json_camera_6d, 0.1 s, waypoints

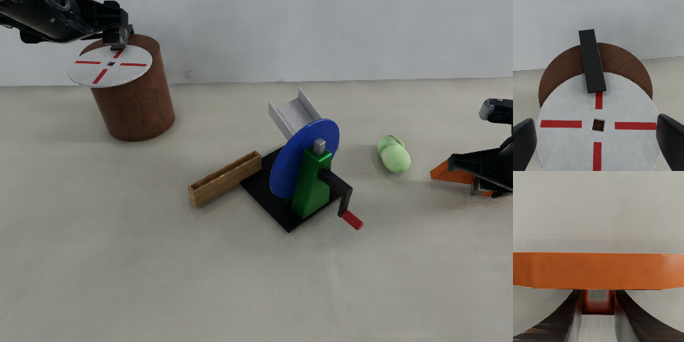R 363 27 550, 8 41 91, 98 15 -15, 22. L -248 -205 525, 5 -8 100, 100 3 -5, 88. Camera 451, -1 -69 -72
{"right": {"position": [0.363, 0.027, 0.550], "rotation": [0.194, -0.899, 0.393, 0.978, 0.146, -0.149], "gripper": 0.022}, "left": {"position": [-0.248, -0.205, 0.525], "rotation": [0.023, -0.997, -0.077, 0.998, 0.027, -0.049], "gripper": 0.088}}

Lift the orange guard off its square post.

{"right": {"position": [0.366, 0.035, 0.560], "rotation": [0.199, -0.902, 0.383, 0.977, 0.150, -0.154], "gripper": 0.000}, "left": {"position": [-0.248, -0.205, 0.525], "rotation": [0.024, -0.997, -0.068, 0.998, 0.027, -0.052], "gripper": 0.088}}
